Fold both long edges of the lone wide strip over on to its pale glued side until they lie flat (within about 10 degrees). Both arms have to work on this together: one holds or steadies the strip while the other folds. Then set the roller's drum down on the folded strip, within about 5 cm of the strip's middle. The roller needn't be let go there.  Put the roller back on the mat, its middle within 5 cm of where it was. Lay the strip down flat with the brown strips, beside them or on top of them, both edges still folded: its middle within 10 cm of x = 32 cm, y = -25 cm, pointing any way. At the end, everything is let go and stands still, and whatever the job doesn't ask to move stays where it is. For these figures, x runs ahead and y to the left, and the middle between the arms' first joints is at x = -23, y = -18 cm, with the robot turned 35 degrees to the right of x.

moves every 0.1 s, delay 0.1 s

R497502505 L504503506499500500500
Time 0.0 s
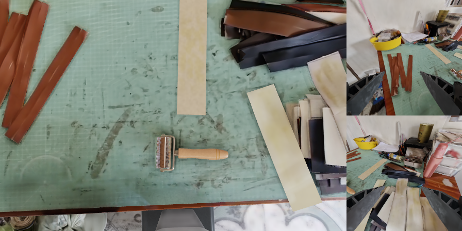C581 R605671282469560574592499539082e600641162 L405670275528558576594501465083e415628155

R493505510499501500500 L508506512498499500500
R484510521497502500493 L519511524496499501500
R477513529496502499493 L525515533494499501500
R468516537495502499488 L536518542492500501500
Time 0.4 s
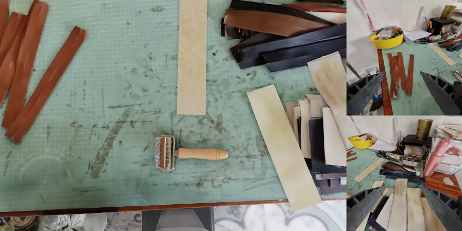C581 R602674288473563573594500535078e604642166 L408674282525562574595500468083e409629160

R464518541495503499492 L540521547491499502500
R458518541495502499487 L546522549491500502500
R456518540495502499491e533495554 L547523548490500502500
R454518537495502499486e534482560 L547524545489500502500
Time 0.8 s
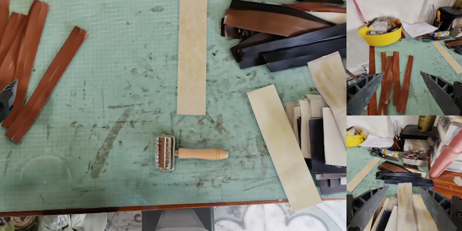C581 R590683304479569569596502527063e614646182 L422683301520572566596498474083e393631183

R453523531493502497490 L548524544489499502500
R450523526493502497486 L549524542489499503500
R449522524493502497490 L551524539488499503500
R449523519493503496486 L553525535487498503500
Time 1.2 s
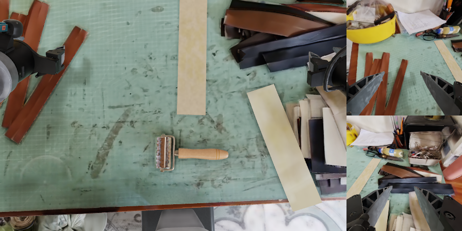C581 R571692316484575564598505518046e624635210 L441692319515583554598496479083e387625221

R449523515493503495490 L555525533487498504500
R446525507492502495486 L557524530487498504500
R445525503492501495490 L559522527487497503500e553503573
R443525498492501497486 L561521522487497503500e559507563
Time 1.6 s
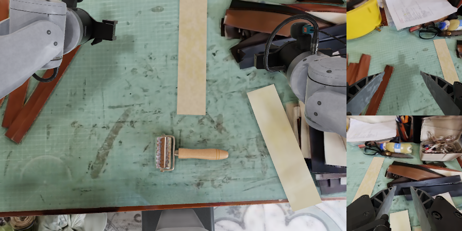C581 R551701321492582557600504509028e617614247 L462702331509592537599496485083e401622255

R442524495492502498490 L565522518487497503500
R442523490493503498488 L565520512486496503500
R441522487494503498492 L566518507486496503500
R446522486494502498492 L563516503487497503500
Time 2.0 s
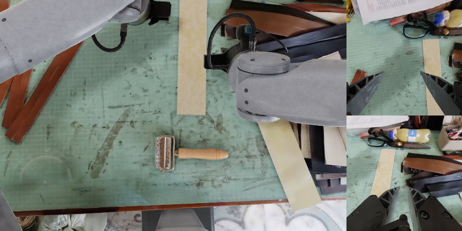C581 R530709319498587549600502501012e597613271 L487710337504598518600498492083e427625276

R452521488494502499500 L561517500488497503500
R465518492496501499493e468520518 L548516499491497502500
R475516496498501500500 L537515497493498501500e547527501
R487513499 L519513498496498501500e526525498
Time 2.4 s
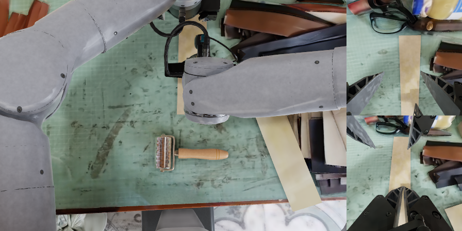C581 R514716316501590543600500498000e582619281 L508716338499600503600501496083e453631283

R495509502 L512512496
R499504502 L503506498
L501502499
hold
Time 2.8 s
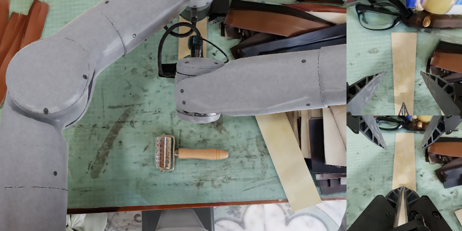C581 R512719316501590543600500497000e579622283 L512719337499600500600501498083e459636283

hold
R501506500 L502508499
R501510501 L502515499
R502513502 L502516497499499501494
R502513502 L501514497499498501494
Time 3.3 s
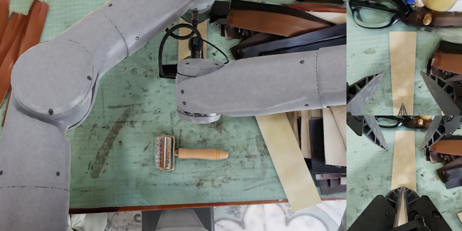C581 R512722316501590543600500498000e579623283 L512723337499600500600501498082e460638283

R502510500 L501510498e502513497
R501507500 L499508500e500512497
R500505500 L502506498
R500505500 L501504499
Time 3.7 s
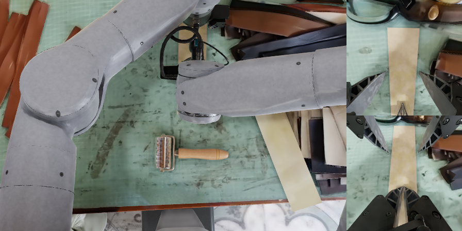C581 R512725317501590543600500497000e578625283 L513726337499600500600501500077e462642282

R500504500 L501502499500500500485
R500503500 L500502499500500500485
R500503500 L500502499500500500484
R500503499 L500501499500500500490
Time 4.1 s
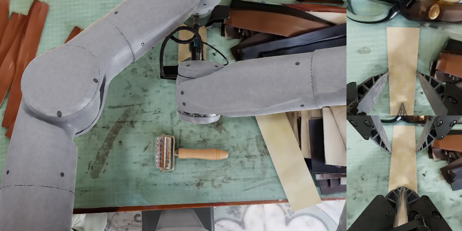C581 R512725317501590543600500497000e578625283 L513727337499600500600501500062e462642282

R500503499 L500499499500500499495
R500503499
R500503499 L500496499
R500503499 L500494499
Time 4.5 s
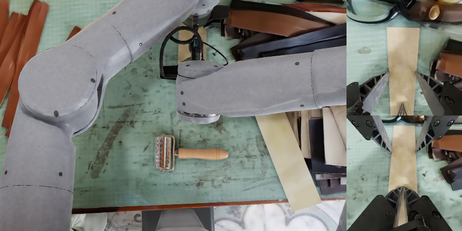C581 R512725317501590543600500497000e578625283 L512727337499600501600501500059e461642282

R501503499 L501492499499501500506
R501503500 L502492499
R501503499 L502495500
R501503499 L502497500
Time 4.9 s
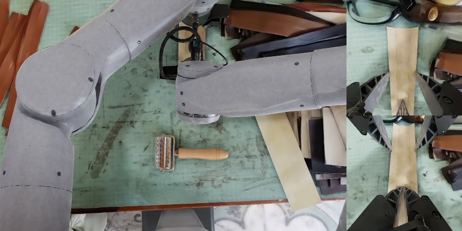C581 R512725317501590543600500498000e578625283 L512725337499600500600501499056e461641282

R501503499 L502498500500500500516
R501503499 L502498500500500500517
R501503499 L501499501500500500510e499504499
R501503499 Le498504499
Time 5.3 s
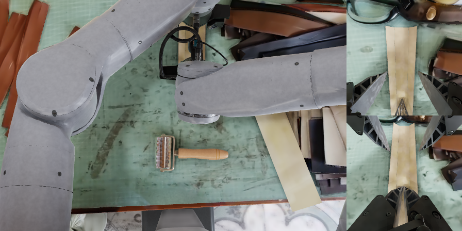C581 R512725317501590543600500498000e578625283 L513724337499600500600501499071e461641282

R501503499
R501503499
R501503499
R501503499
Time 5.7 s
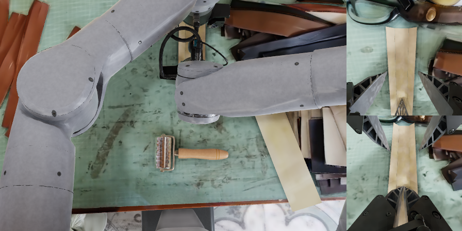C581 R512725317501590543600500498000e578625283 L513724337499600499600501499072e461642282

R501503499
R501503499
R501503499
R501503499
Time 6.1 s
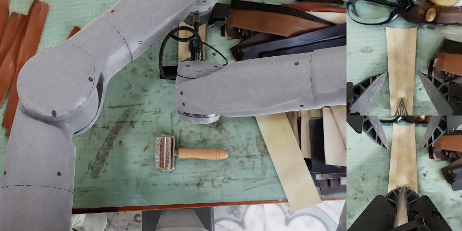C581 R512725317501590543600500498000e578625283 L513724337499600500600501499072e461642282

R501503499
R501503499
R501503499
R501503499 L499503500
R501503499 L497505500
R501503499 L498506499
R501503499 L498506500
R501503499 L499504500500500500488
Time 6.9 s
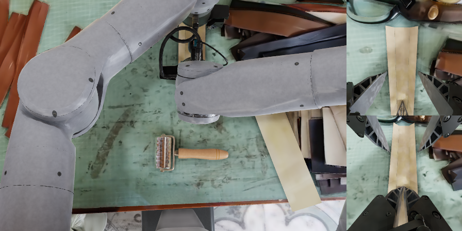C581 R512725317501590543600500498000e578625283 L512726337499600500600501499072e461643281

R501503499 L499501500500500500488
R501503499 L500500500500500500485
R501503499 L500500500500500500491
R501503499 L500500500500500500494
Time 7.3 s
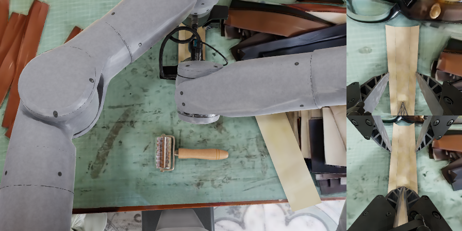C581 R512725317501590543600500498000e578625283 L512727337499600500600501499057e461643281

R501503499 L500499500500500500494
R501503499 L500498500500500500492
R501503499 L500497500
R501503499 L500496500500500500489
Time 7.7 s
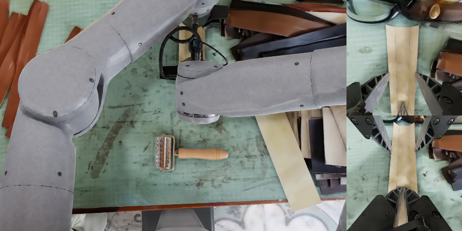C581 R512725317501590543600500498000e578625283 L512726337499600500600501499055e461643281

R501503499 L500496500500499500491
R501503499 L499497500500499500492
R501503499 L499497501
R501503499 L499498502501500499505
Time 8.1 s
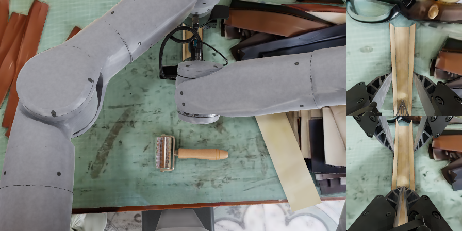C581 R512725317501590543600500498000e578625283 L512725336498600499600502499043e461643282

R501503499 L500498502501500499507
R501503499 L499500502
R501503499 L500502501
R501503499 L500504501
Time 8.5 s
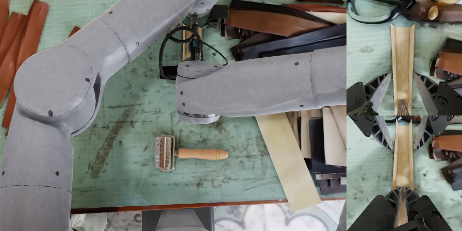C581 R512725317501590543600500498000e578625283 L512725337499600500600501499049e460643282

R501503499 L500506500
R501503499 L500505499500500500491
R501503499 L501503499499500500491
R501503499 L501502499500500500488
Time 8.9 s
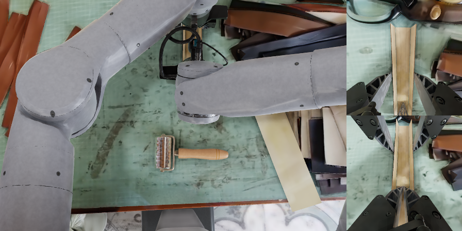C581 R512725317501590543600500498000e578625283 L512726337499600500600501499043e461643281

R501502499 L501502499500500500492
R501497499 L500502499500500500491
R501493499 L500501499500500500494
R501494500 L500501499500500500495
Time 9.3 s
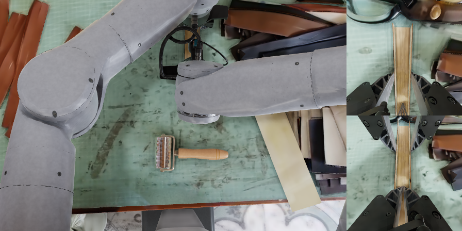C581 R512725316501590543600500497000e578625283 L512727337499600500600501500033e461643281

R500496501 L500501499500500500495
R501498500 L500501499500500500495
R500498500 L500501499499500500505
hold
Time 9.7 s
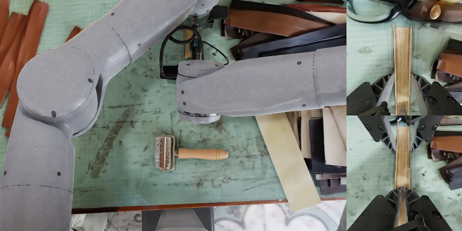C581 R512724316501591543600500497000e578625283 L512727337499600500600501500033e461643281

hold
hold
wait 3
R500494501500501500514
R500489501500500500506
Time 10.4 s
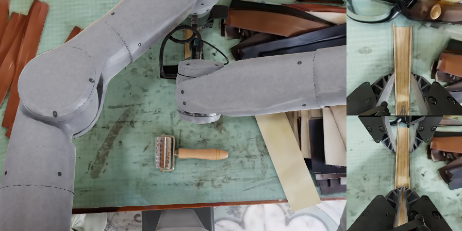C581 R512724316501591542600500497001e578624283 L512727337499600500600501500033e461643281

R499489501500500500510
R499493501500500500506
R498496501500500500521
R499498500500500500517
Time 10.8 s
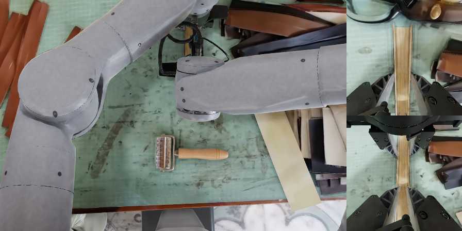C581 R512720317501591542600500497016e579622283 L512727337499600500600501500033e461643281

R499501500500499500524
R499503500500499500517
R500507500500500500509
R500511500
